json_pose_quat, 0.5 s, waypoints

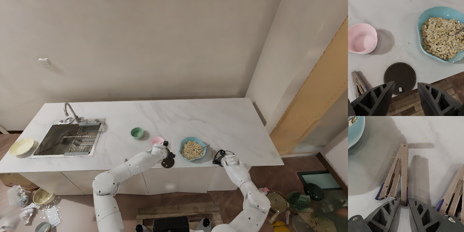R 589 -398 26, 55 7 -83, 8 -100 -3, 7. L 578 5 193, 48 -21 -85, -38 -92 1, 30. Camera -65 -10 1250, 69 -4 -72, -8 -100 -2
{"right": {"position": [0.589, -0.398, 0.026], "rotation": [0.026, -0.956, -0.036, -0.289], "gripper": 0.007}, "left": {"position": [0.578, 0.005, 0.193], "rotation": [0.057, 0.944, -0.186, 0.267], "gripper": 0.030}}

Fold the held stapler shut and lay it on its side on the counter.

{"right": {"position": [0.588, -0.399, 0.013], "rotation": [0.016, -0.957, -0.044, -0.285], "gripper": 0.000}, "left": {"position": [0.578, 0.004, 0.193]}}
